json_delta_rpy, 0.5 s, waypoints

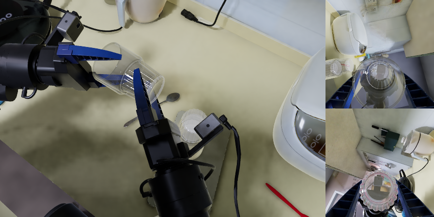R 344 -22 307, 60 77 20, 34 -2 -94, 67. L 343 31 306, 49 -87 9, -17 0 99, 79. Camera 155 -199 717, 37 26 -89, 57 -82 0

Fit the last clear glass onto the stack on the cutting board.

{"right": {"position": {"x": 0.3, "y": -14.6, "z": 0.5}, "rotation": {"roll": -0.5, "pitch": -0.3, "yaw": 0.0}, "grip": 0.26}, "left": {"position": {"x": -8.5, "y": 14.6, "z": -1.0}, "rotation": {"roll": 0.0, "pitch": -0.1, "yaw": 0.0}, "grip": 1.00}}
